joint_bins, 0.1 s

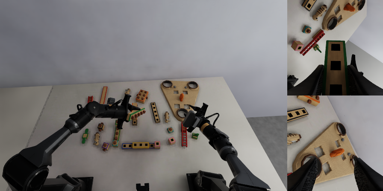R joints -12 65 -22 -72 -25 1, 321 -274 202, 86 27 -43, 51 -47 72, 49. L joints -30 85 -63 -54 40 -47, 282 6 277, 31 -76 -58, 61 -31 73, 31. Camera -96 -35 887, 62 0 -79, -3 -100 -3

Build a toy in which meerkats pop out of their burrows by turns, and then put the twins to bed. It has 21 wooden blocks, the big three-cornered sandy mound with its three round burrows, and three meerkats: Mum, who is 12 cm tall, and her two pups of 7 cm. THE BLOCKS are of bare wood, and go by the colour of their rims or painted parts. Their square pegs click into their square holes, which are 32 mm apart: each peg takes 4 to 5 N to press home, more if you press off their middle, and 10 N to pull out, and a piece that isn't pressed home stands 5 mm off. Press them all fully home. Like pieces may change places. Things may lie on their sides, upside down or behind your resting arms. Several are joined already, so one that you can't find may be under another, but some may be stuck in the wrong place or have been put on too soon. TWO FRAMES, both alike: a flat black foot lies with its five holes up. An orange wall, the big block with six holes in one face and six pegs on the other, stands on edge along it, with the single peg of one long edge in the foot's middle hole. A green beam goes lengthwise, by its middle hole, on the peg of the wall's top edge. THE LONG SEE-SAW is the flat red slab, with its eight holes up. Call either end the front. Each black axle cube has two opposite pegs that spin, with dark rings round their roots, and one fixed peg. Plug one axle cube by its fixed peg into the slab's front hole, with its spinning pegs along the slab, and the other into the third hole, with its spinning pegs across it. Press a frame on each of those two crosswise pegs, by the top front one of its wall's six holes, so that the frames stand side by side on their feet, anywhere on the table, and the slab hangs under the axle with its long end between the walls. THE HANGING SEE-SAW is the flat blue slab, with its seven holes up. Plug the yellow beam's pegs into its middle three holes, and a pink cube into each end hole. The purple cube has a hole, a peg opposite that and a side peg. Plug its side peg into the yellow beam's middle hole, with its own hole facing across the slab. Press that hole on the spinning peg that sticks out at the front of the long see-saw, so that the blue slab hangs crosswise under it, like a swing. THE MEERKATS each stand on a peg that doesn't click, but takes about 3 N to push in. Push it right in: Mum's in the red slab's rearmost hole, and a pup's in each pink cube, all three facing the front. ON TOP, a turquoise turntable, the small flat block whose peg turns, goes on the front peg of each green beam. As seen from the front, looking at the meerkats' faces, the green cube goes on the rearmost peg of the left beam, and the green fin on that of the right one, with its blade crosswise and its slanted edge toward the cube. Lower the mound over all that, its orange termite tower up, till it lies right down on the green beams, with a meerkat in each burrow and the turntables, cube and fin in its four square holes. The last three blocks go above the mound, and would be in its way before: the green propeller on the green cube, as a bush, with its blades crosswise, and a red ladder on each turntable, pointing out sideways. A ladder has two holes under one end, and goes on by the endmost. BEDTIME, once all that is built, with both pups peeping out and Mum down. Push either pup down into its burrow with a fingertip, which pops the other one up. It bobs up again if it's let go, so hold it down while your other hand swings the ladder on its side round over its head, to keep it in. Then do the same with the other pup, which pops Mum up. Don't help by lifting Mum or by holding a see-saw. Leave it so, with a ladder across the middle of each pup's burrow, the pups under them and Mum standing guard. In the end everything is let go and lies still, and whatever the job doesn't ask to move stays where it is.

127 127 130 123 120 134 126 127 135 124 123 132 131 0
